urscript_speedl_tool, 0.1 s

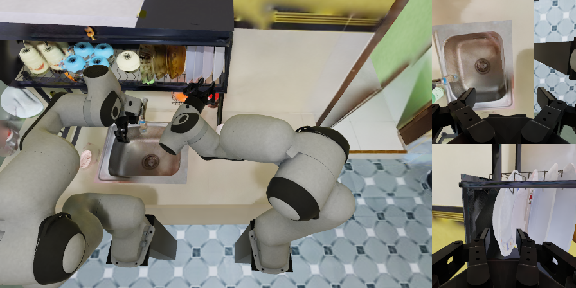R -21 704 675, 39 1 92, -92 -1 39, 37. L -335 818 513, 0 100 0, -5 0 -100, 85. Camera 1312, 2 87 49, 100 -2 0

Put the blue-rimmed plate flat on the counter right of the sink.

speedl(in_tool([-0.001, -0.005, 0.056, 0.00, 0.00, 0.00]), a=5) # right
rq_move(148) # right
speedl(in_tool([0.000, 0.000, 0.000, 0.00, 0.00, 0.00]), a=5) # left
rq_move(0) # left
